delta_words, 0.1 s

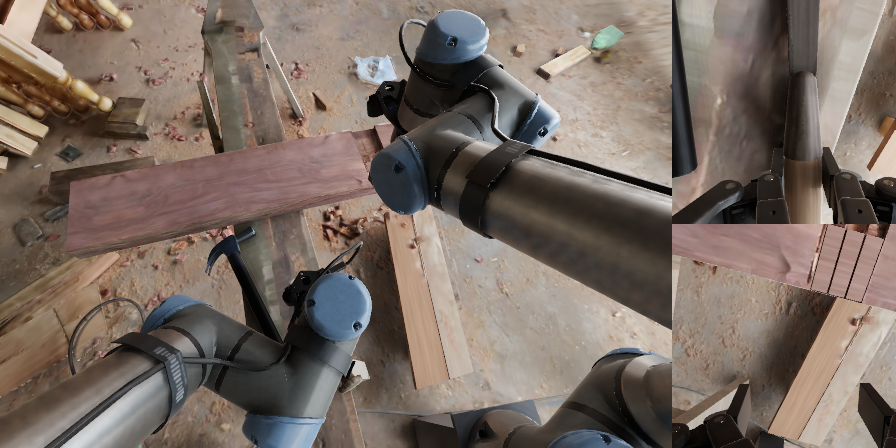R 155 548 379, 0 100 1, 85 0 52, 73. L 27 680 91, 0 100 0, 86 0 52, 26. Camera 699, 6 89 46, 100 -6 0

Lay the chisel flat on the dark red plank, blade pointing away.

R right 0 close 1 L up 3 tipaway 0 close 26
